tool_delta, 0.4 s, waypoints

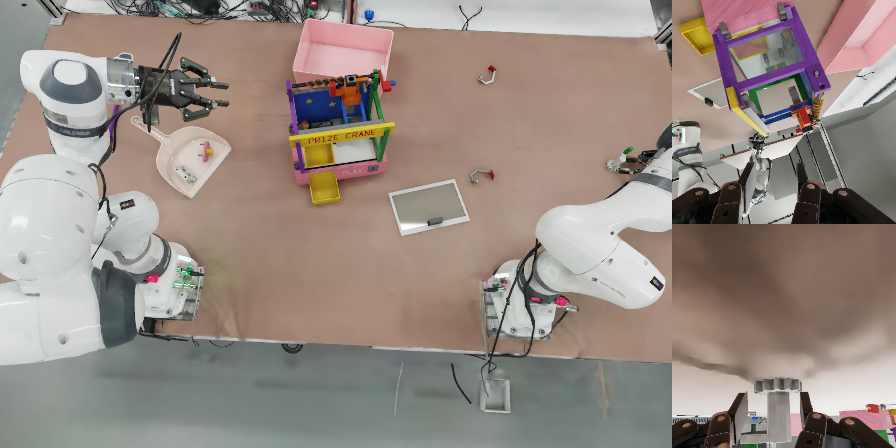R 970 1063 572, -75 52 40, -48 -2 -88, 44. L -258 689 552, 88 43 21, -8 -30 95, 33. Camera 1090, 1 95 32, 100 -1 0

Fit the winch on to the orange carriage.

R490502510503500498499 L500500500500500500501
